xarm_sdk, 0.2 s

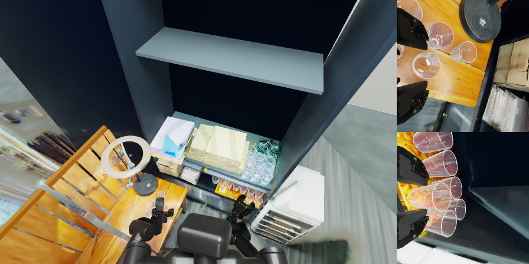R 464 -327 44, 69 -63 -35, -67 -74 0, 44. L 379 242 60, 58 1 -81, 0 -100 0, 61. Camera -48 33 1397, 63 0 -78, 2 -100 2
right.set_servo_cartesian([464.1, -327.3, 44.1, 179.8, -69.7, -42.2])
right.set_gripper_position(457)
left.set_servo_cartesian([378.8, 242.4, 59.9, -179.7, -35.7, 0.0])
left.set_gripper_position(631)

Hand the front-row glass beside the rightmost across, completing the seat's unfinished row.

right.set_servo_cartesian([464.9, -326.2, 44.9, 179.8, -69.7, -42.2])
right.set_gripper_position(374)
left.set_servo_cartesian([378.7, 242.4, 59.8, -179.6, -35.8, 0.0])
left.set_gripper_position(627)
